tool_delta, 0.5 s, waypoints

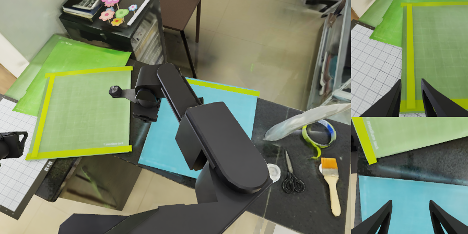R -116 616 318, -18 98 3, 16 0 99, 54. L -512 626 255, -5 71 70, 100 1 6, 29. Camera 721, -4 90 44, 100 5 0

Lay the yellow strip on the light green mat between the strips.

done
